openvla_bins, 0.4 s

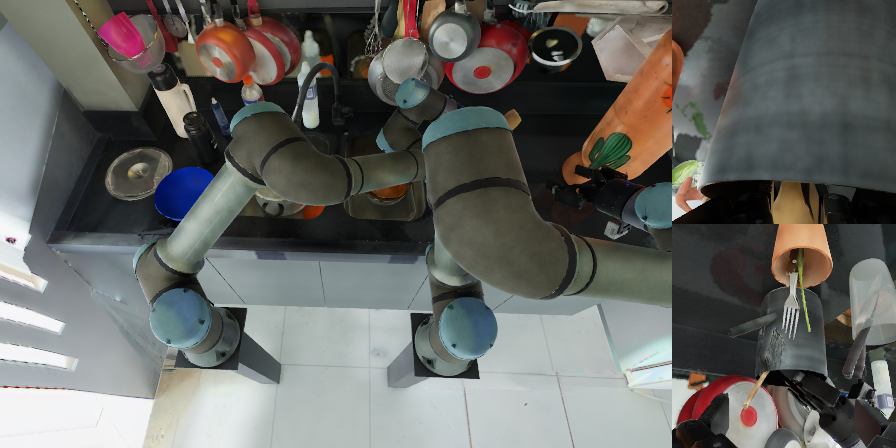R 539 -115 859, -36 -45 82, -90 39 -19, 87. L 437 -259 1048, 83 21 52, -15 -81 57, 29. Camera 972, -2 -47 -88

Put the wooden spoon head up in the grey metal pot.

128 128 128 128 128 128 255 79 118 99 128 128 128 132
